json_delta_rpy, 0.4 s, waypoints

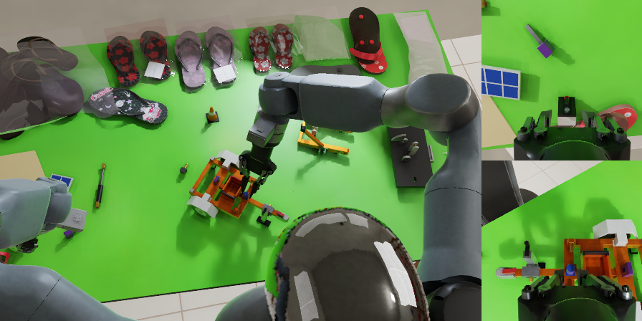R 419 2 65, -38 31 -87, 63 78 0, 19. L 403 554 63, 11 48 -87, -97 23 0, 47. Camera -38 104 1206, 43 -8 -90, -18 -98 0

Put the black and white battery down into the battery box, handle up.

{"right": {"position": {"x": 3.7, "y": -3.9, "z": 14.2}, "rotation": {"roll": 0.0, "pitch": 0.0, "yaw": 0.1}}, "left": {"position": {"x": 1.1, "y": 11.2, "z": -19.8}}}
